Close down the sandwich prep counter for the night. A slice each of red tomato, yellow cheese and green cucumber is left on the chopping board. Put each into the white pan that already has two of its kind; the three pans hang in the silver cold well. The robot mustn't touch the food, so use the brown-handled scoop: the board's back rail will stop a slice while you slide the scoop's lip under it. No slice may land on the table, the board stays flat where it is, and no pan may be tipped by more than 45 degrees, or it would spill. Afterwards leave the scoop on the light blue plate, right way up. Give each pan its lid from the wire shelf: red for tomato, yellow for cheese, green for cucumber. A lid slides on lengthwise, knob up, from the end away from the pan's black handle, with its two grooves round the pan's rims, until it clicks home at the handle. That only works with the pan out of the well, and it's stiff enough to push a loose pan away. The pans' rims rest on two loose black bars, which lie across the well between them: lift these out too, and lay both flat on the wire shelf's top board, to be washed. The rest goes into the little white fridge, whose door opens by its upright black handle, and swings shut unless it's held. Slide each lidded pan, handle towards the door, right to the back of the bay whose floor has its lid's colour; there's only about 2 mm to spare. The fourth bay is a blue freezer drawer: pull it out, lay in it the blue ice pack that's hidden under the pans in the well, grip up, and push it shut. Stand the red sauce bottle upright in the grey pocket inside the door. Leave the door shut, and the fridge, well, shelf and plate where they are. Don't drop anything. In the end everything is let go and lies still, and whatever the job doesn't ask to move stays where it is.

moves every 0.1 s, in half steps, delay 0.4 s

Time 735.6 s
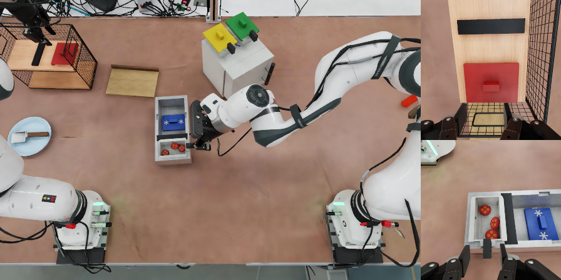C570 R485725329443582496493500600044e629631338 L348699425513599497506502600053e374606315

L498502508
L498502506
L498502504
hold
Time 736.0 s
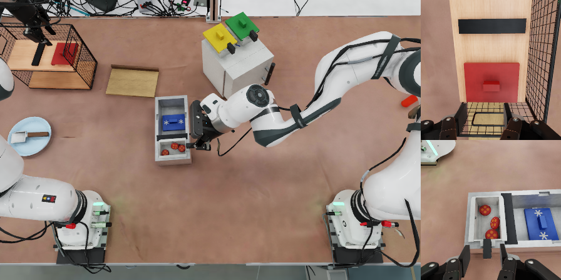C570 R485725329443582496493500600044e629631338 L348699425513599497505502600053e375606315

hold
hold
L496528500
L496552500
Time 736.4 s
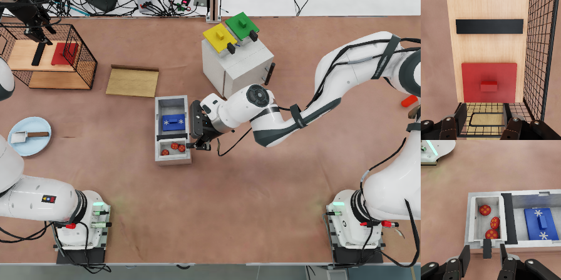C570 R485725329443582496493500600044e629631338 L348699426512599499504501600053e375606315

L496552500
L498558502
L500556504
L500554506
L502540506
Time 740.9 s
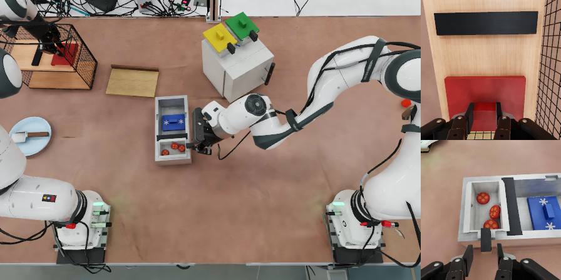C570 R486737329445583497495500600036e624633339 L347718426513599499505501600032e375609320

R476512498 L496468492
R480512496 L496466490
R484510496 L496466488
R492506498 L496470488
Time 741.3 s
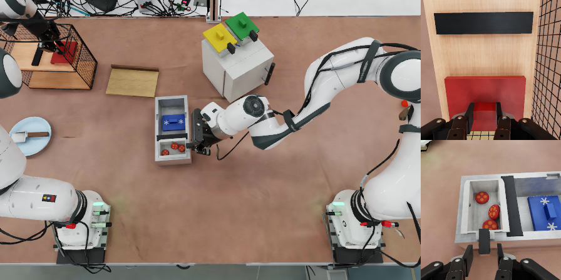C570 R485738329444583497495500600036e623635340 L348716427513599499505500600032e375609320

L496476486
R502496502 L494482486
R504496502 L494486486
R506496502 L494488486
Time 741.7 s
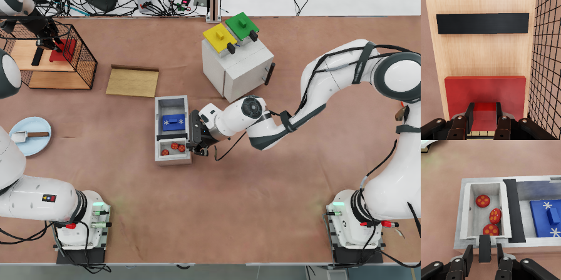C570 R483740329443582497493499600036e621637340 L348713427514599499505500600032e375609320

R506496502 L494488488
R506496502 L494488488
R506496502 L496490488
R506496502 L500496490
R506496502 L502500492
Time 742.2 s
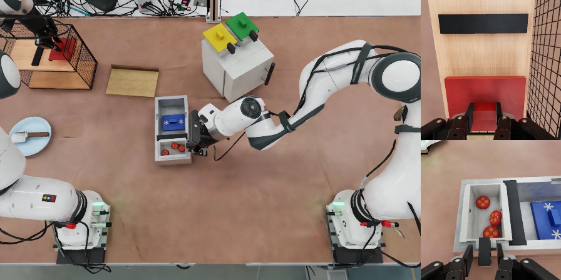C570 R482740329442582496493500600036e621638341 L348712427514599499505500600032e375609319

R506496502 L504504494
R506496502 L502506498
R506496500 L502504502
R506498498 L500502504
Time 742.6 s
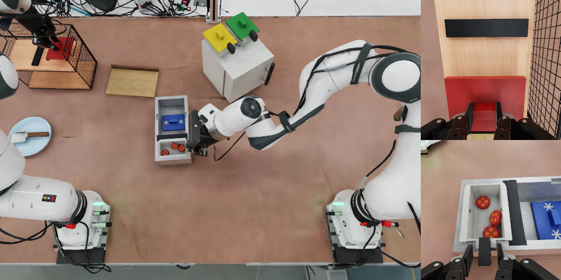C570 R482740329442582496493500600036e621638341 L347710426512599499505501600032e375608318

R506500498 L498500504
R506502496 L498500506
R504502498 L498500506
L498500504
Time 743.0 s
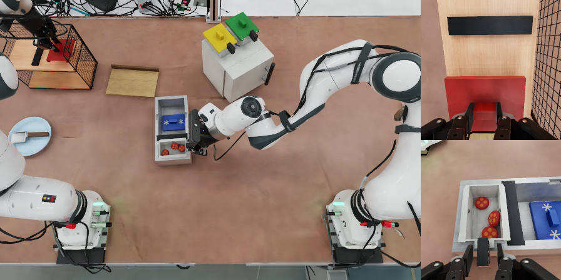C570 R482740329442581497494500600036e621638341 L347711425512599498505501600032e375607318

hold
hold
hold
hold
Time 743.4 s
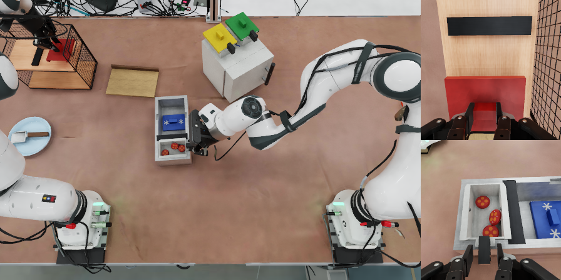C570 R483740329442582497493499600036e621637340 L347711425512599498505501600032e375607318

R500500500498500498464 L496500472
R500500500498500498464 L492500444
R500500500498500498465 L490498416
R500502498498500498482 L490494400
R500502498498500498483 L494490392
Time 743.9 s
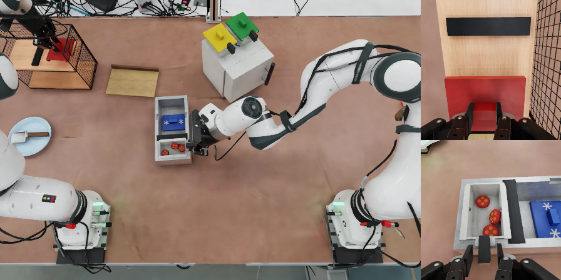C570 R483740329442582497493499600036e621637340 L347711425512599499505501600032e375607317

R500502498498500498483 L496488390
R500482498500500500483 L496490392
R500460498 L496490394
R500432500 L496492396
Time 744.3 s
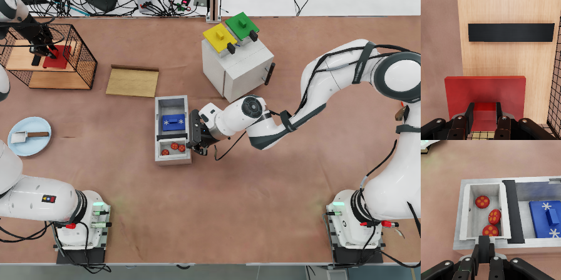C570 R483740329442582497494499600017e621637340 L344712416511599498504502600032e374603311

R500410502 L494492398
R502398504 L500490400504506496490
R504394504 L506488400504508496490
R502402514 L530486414504518498490
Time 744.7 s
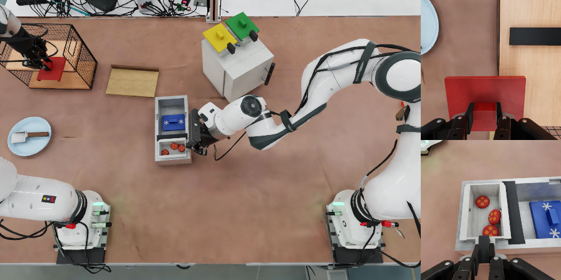C570 R483737329443582496494501600017e622636340 L343711401511599498504502600032e372597298

R500410526 L552484428504528498490
R496438556 L574484452506536498490
R490462580 L590484472506542498490
R482480600 L596486482506544498490
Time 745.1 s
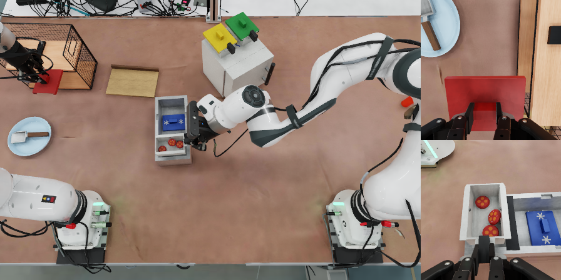C570 R482723328443582495494501600017e628632339 L342711386512599497506503600032e371594286

R474486608 L594486486504544498490
R466488608496500506490 L590488484504546500490
R462492606496500506490 L586488480504546500490
R460494606494500508490 L584488474504546500490
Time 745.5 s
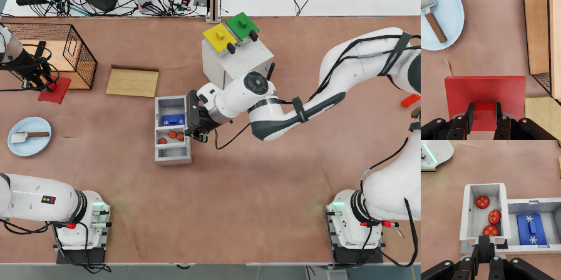C570 R484715335445583497493499600017e632630338 L353711378512599496522502598032e370592276

R458498604494500508490 L584488470504544498490
R456500604494500508490 L582486466504544498490
R454500602496500506490 L582486462504544498490
R458502574496502506490 L582488462502544498490
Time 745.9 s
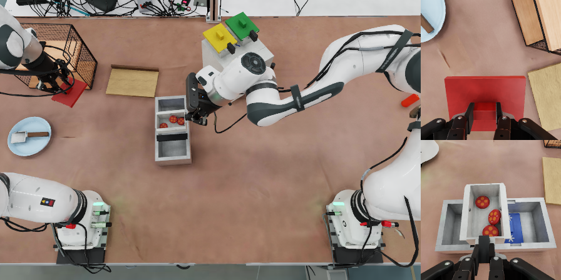C570 R484713350446584498493498600017e633633340 L368711375512599493542501591032e371592272

R460504546496502506490 L582488460502546498490
R466506522496502506490 L582488460502546498490
R472508510 L582488460502546498490
R476508510 L584488460502544498490
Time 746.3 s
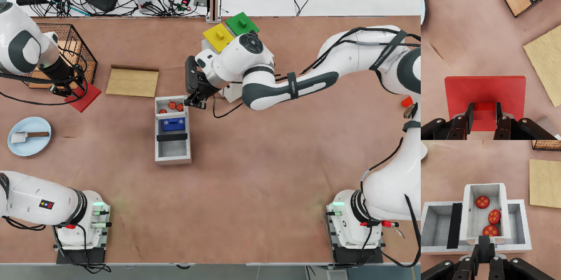C570 R482713364445583498493498600017e632639344 L381711370511599492561500579032e371592268

R476506512 L584486460502544498490
R478506512 L586486460502544498490
R482504508 L586486460502544496490
R488502504 L588488464500540496490
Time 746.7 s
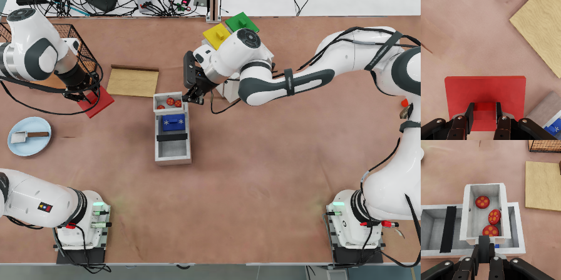C570 R480712367444583497493499600017e631642345 L394712365509599490577500564032e371592265

R496500502 L588488468500536496490
L566488478500526494490
R502496500 L564488488498518494490
R504496500 L560488494498512492490
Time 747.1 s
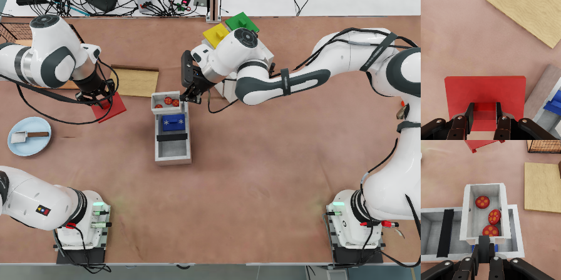C570 R478713368443582497494500600017e629643345 L407712359506599489589500546032e371592263

R504496500 L562490498498508492490
R506498500 L554490504498506492490
R506498500 L552490508498504494490
R506498500 L550492512496502494490
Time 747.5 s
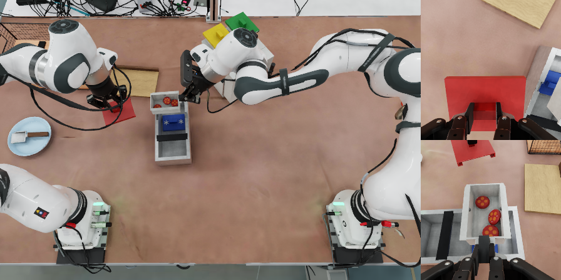C570 R477714368443582496494501600017e628644345 L416712355503599489594501534032e372592263

R506498498 L548492514496500494490
R506498498 L548494516496498494490
R506498498 L546496516496498494490
R506500498 L546496514496496496490
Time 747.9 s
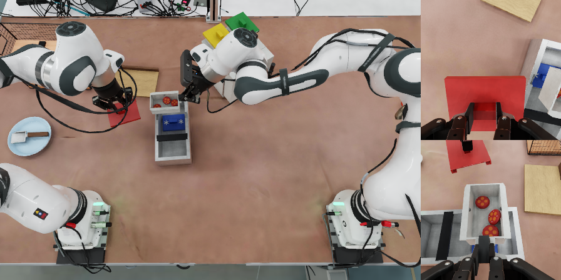C570 R477713368442582496494500600017e628644345 L421712354503599490595500530032e372592263

R506500498 L546496514496496496490
R506498500 L544494514496496496490
R504498500 L538494514496496494490
L532494512496496494490
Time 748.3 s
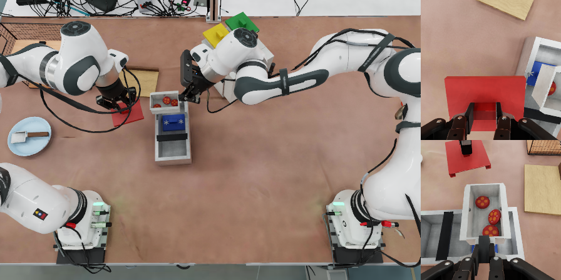C570 R477713368442582496494500600017e629644345 L424711354504599490596499529032e373592264

L528494512496496494490
L526494512496496494490
L526494512496496494490
L520494512
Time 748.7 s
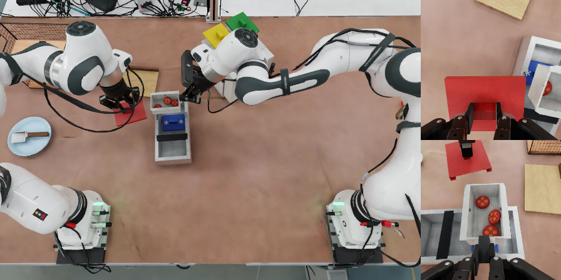C570 R478713368442582496494500600017e629644345 L426712354503599490596500529032e374592266

L512498508
L504500504
hold
L494498498
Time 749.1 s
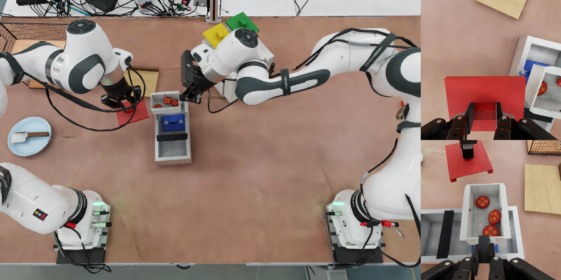C570 R478713368443582496494500600017e629644345 L429711355505599490595498531032e375592267

L494496496
L494496496
L496496496
L498496496
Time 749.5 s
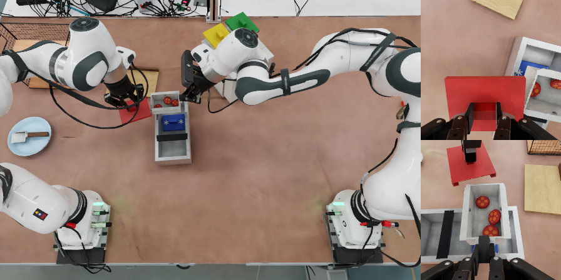C570 R478713368443582496494500600017e629644345 L431711356506599489595498531032e376592269

L498496496
L498496496
L498496496
L504500500
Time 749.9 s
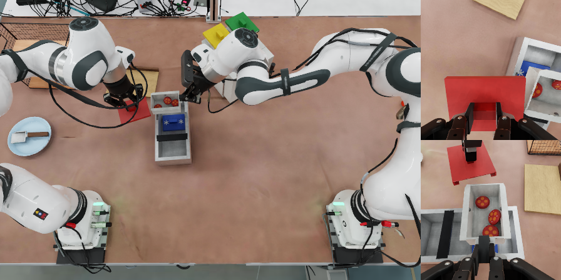C570 R478713368443582496494500600017e629644345 L430711356506599488595498531032e376592269

L510506502
L514512504
L518516506
L516516508
L512516510
